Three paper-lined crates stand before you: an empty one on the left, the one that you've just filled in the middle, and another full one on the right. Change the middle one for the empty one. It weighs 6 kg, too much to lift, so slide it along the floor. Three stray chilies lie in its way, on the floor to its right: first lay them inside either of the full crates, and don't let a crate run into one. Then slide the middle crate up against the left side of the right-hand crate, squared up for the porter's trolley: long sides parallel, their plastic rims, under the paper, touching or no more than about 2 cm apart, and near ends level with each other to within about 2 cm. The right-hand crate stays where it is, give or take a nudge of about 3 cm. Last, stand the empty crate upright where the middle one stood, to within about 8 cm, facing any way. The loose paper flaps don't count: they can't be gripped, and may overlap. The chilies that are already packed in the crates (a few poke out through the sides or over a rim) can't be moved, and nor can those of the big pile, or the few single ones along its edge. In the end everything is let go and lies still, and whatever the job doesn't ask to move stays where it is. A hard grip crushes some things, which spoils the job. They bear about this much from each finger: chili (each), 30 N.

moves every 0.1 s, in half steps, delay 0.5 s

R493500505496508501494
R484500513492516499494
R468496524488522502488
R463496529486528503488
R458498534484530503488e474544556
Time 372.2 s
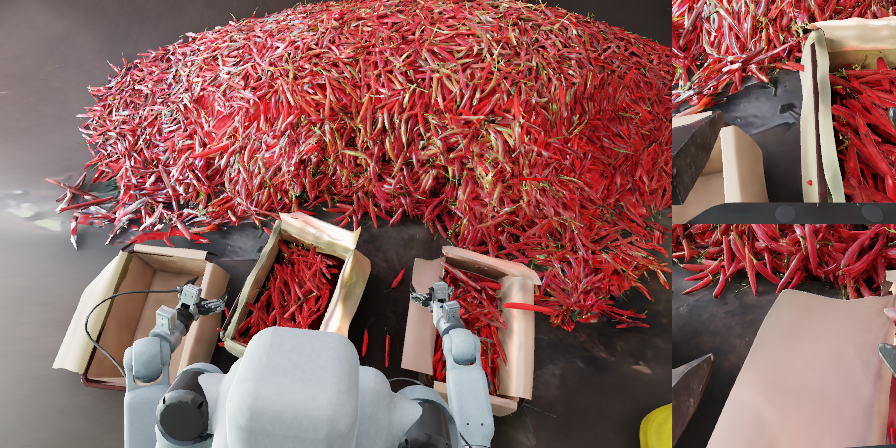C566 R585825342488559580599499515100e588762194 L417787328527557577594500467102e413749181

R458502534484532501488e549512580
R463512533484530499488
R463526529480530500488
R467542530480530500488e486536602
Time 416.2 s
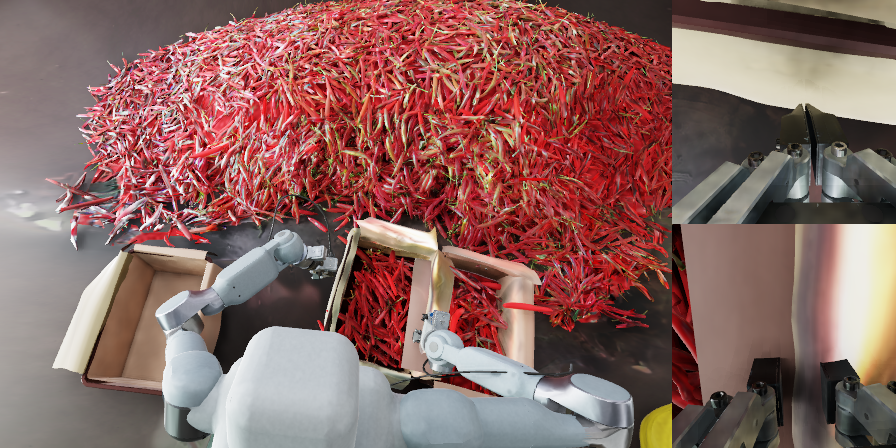C566 R580837297504597525597502477019e632702239 L505847344546589494487499401002e403765291

R524506489 L542490474
R534506488 L538486485
R542506486 L538482483
R546506487497504494500 L539478483501504494500e518516489
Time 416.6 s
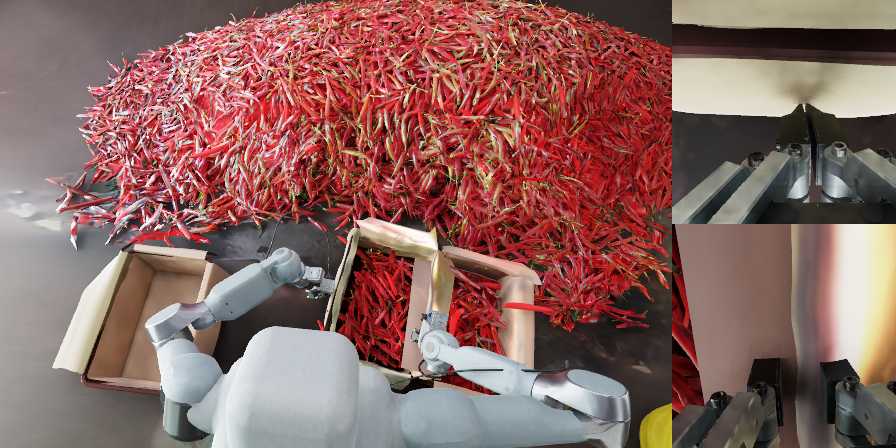C566 R580838297507597525596500473018e632703240 L505849329545589490480499402002e399766285

R547506489497504494500 L539476483501504492500e517518485
R548506493497502492500 L539472483501500492500
R550506495499502492500 L542470484501500492500
R555506498499502492500 L544466484501500492500
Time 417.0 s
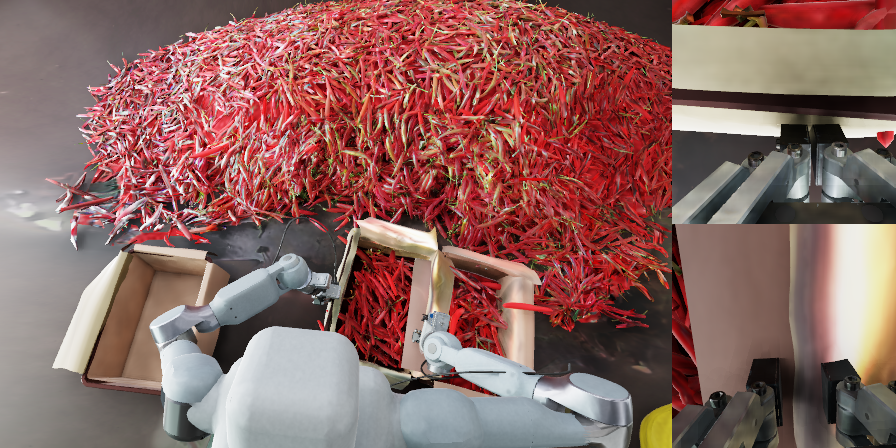C566 R581837297504596526597503475020e632702239 L508848326542590491481499402002e401768284

R557504500499502492500 L544464486501500492500
R555504502501502492500 L543466488500500490500
R551504503501502492500 L541468490500500490500e519518482
R533502504500504490500 L526468497502502491500e513516481
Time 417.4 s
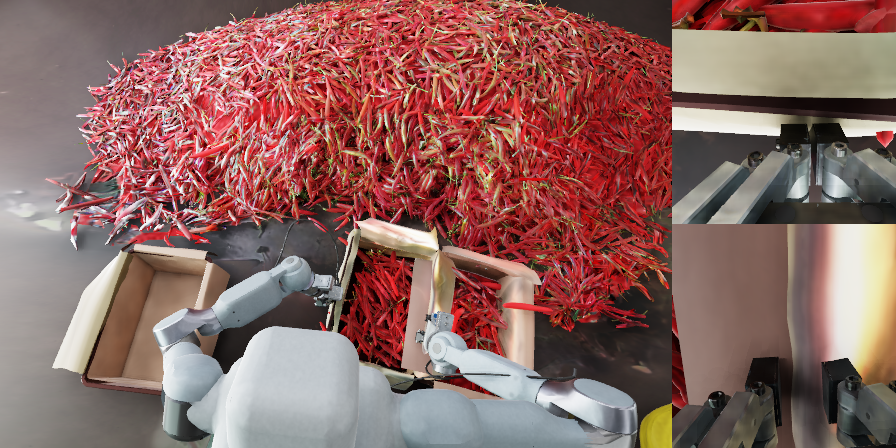C566 R583837296502597526597504477020e632701236 L509848325542590492482499402003e403770282

R517502505500506490500 L513468506502504489500
R511500506500506490500 L500470510501504492500
R503498506499504494500 L488476512
R503498506 L492486510e494502489
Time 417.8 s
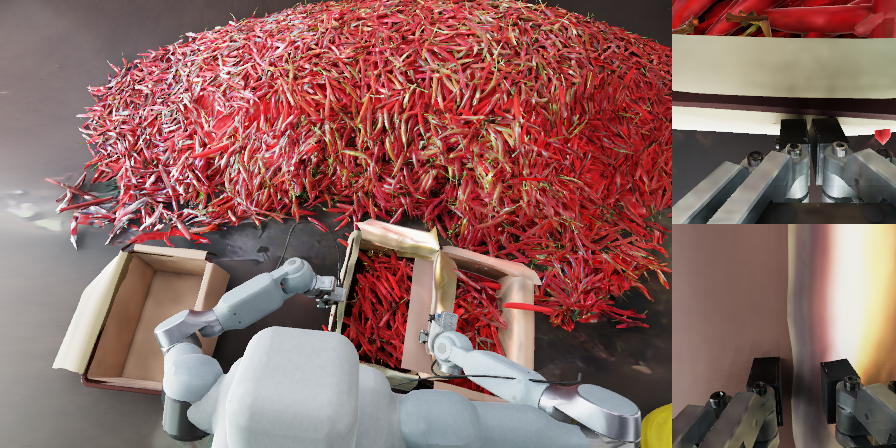C566 R585837296501597526598505479019e632700234 L511847324542590492485498401003e403771281

R505498505 L493496507e500506488
R505498505
R505498505
R505498505
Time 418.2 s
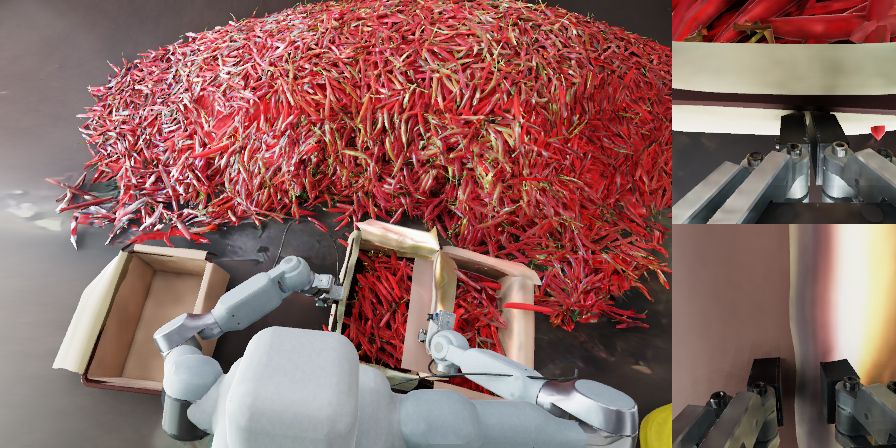C566 R585837297505597525597501477019e632701236 L511842324546589491483499402003e403771279

R505498505
R505498503
R505500503
R505500503
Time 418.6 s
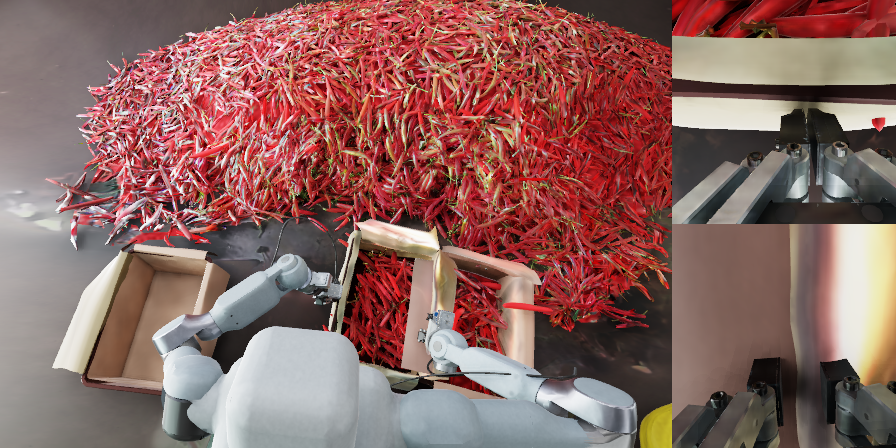C566 R585837297505597524597500477019e632701237 L510842325546589491483499401003e403772279

R505498503
R505498503
R503500504
R503500504
R503500504
R502500502
hold
R502488502 L478478504
R502474502 L457456510
R502454500502500500505 L430438517
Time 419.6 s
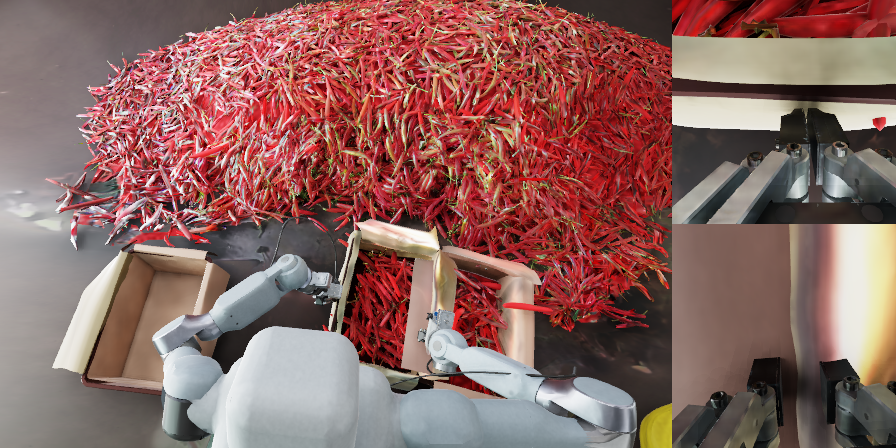C566 R585837297506597524597500477019e632701236 L510842325546589492483499401003e401771278

R499444496500500500505 L414426518
R491428496498500502513 L394438511502498500508
R477414498501498504511 L388452500502498498508
R480426500501498504513 L381478483500500500515
R475442496501496506508 L378492480502500500511
R479470498501496504505 L378498478500498500516
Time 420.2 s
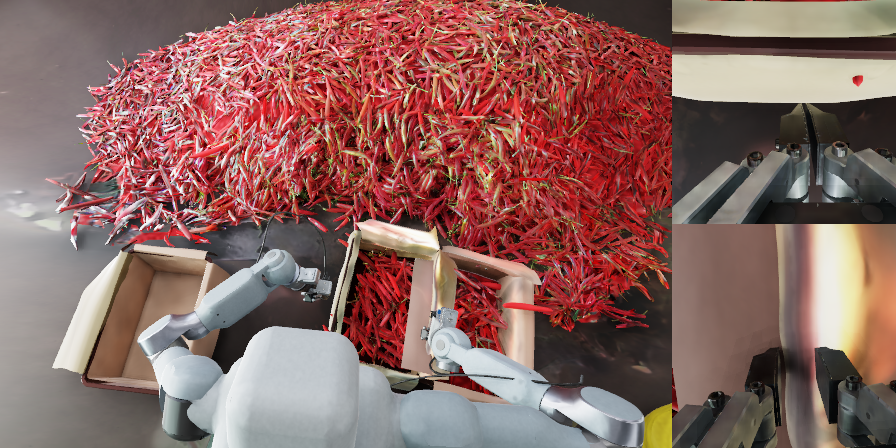C566 R589829298509596525597498475022e632699229 L496831327545589491483499401003e391765276

R481492495 L376502476500498500511
R482500493 L376502478500498500517
R482502493 L373504475498498502512
R482502493 L370506479500498502517
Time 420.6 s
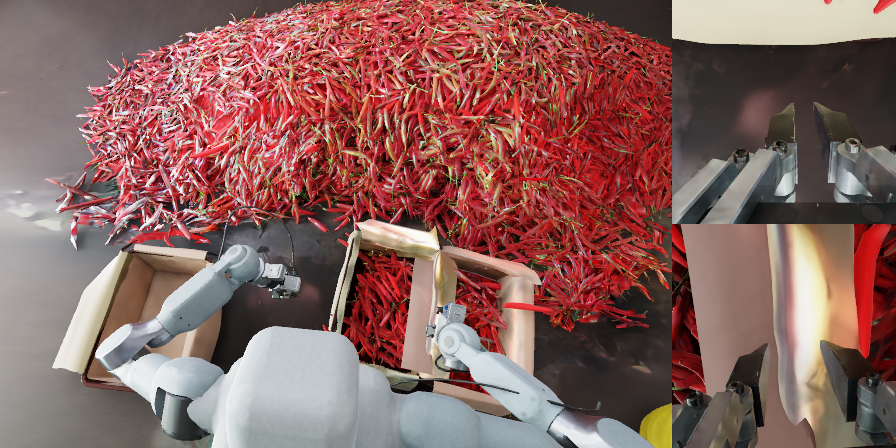C566 R588815298508596526597498476038e630696218 L471825325546588492483500401018e374752267

R487502494 L370506477500496502512
R491502496 L367506476498496502517
R495502497 L367508474496498503511e482360522
R497502496 L365510474496498503516e498350555
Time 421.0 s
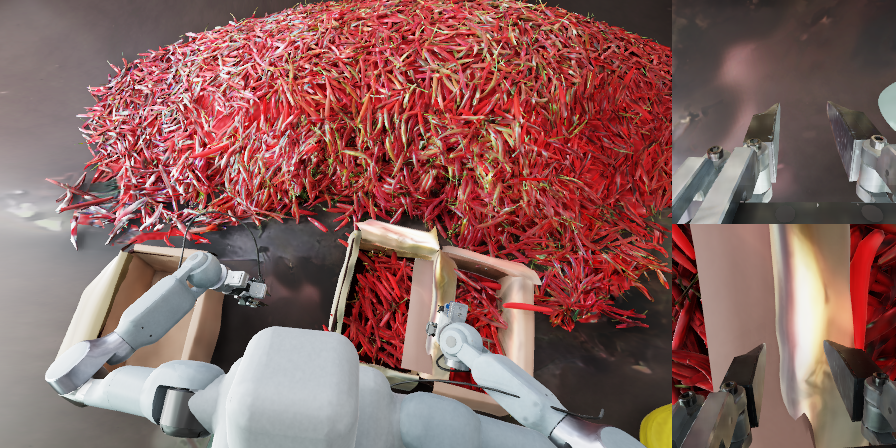C566 R588813298508596526597498476039e630695216 L446824320547588492483500401037e361732256

L363510472497498505512
L362512470497498505517
L360510469499496504512
L365508474499496504516
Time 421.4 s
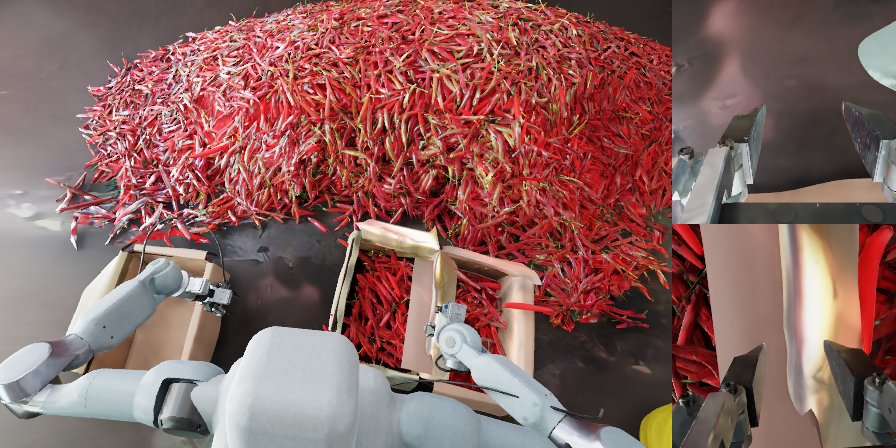C566 R586813298507596526597499477039e630695216 L421824316548587493484501401056e355706256

L372504481498496502511e499498494
L398504488500496502511
L421504492501496504506
L459502497
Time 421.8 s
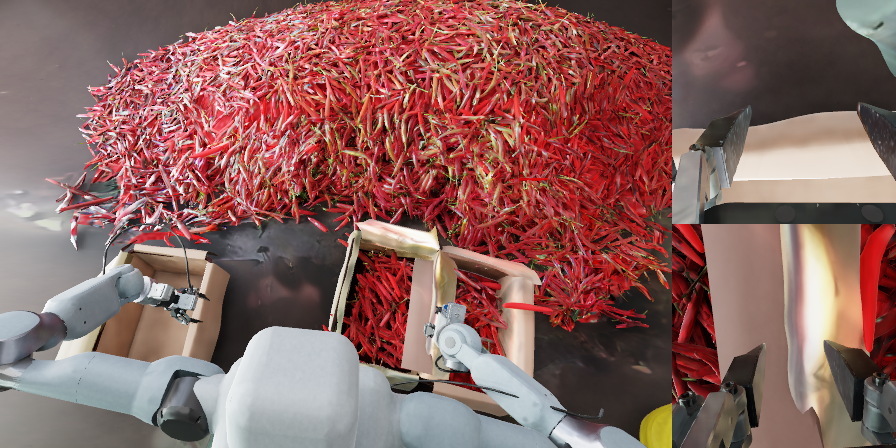C566 R586814298507596525597500477039e630695216 L395825311548588493484501401075e356685265

L482502501
hold
hold
hold
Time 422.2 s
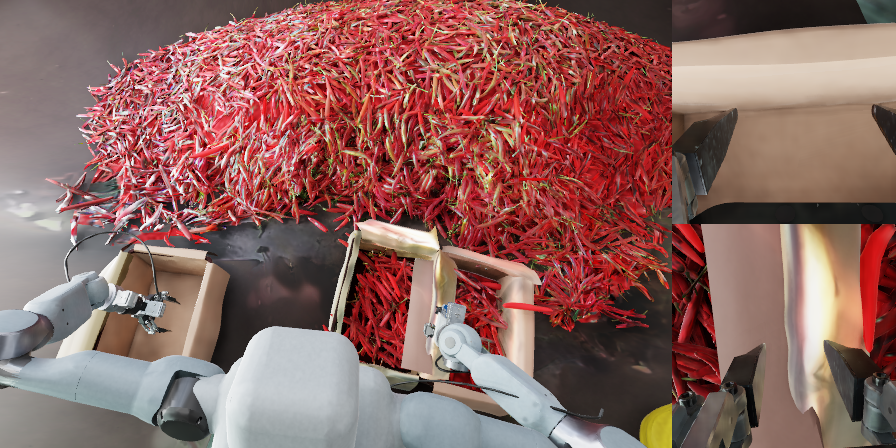C566 R586814298507596525597499477039e630695216 L375826307547588493485500401089e356684265

hold
hold
hold
hold
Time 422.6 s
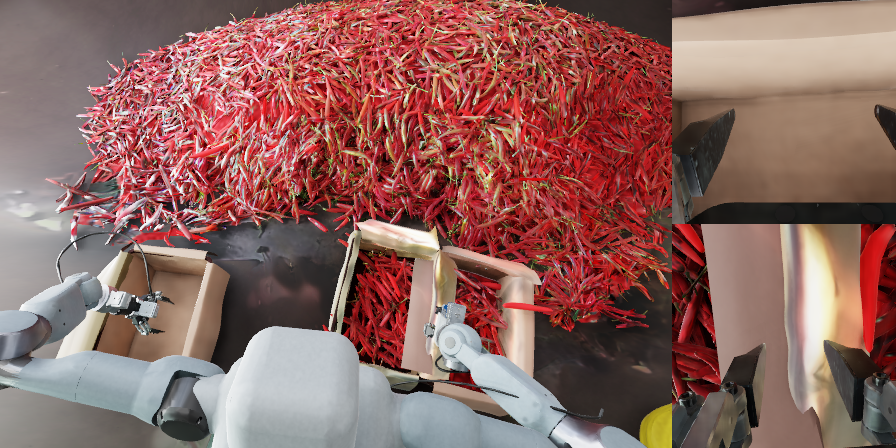C566 R586814298507596525597499477039e630695216 L373827307546589494486500401089e356687264

L508524499501500504500
L514550497501500508500
L528566495501500508500
L528572497502500510500
L530574498502500510500
L531574500504500509500
L533562504503500508500
L537552503503500506500
L538534505
